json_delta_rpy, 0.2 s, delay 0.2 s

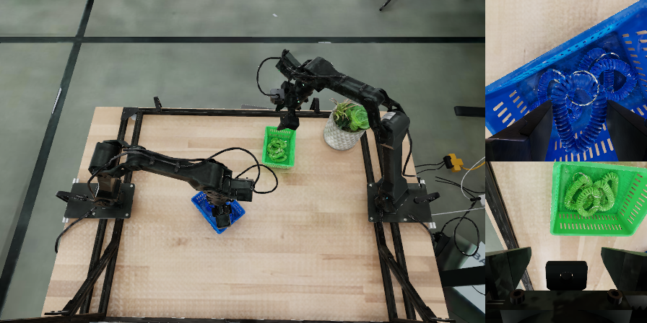R 268 -100 137, -12 39 -91, -99 -1 12, 79. L -19 92 76, 5 -4 -100, -98 -21 -4, 36. Camera -308 18 1030, 42 1 -91, 2 -100 0

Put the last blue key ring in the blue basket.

{"right": {"grip": 1.00}, "left": {"position": {"x": 0.1, "y": 0.1, "z": -9.6}, "grip": 0.00}}
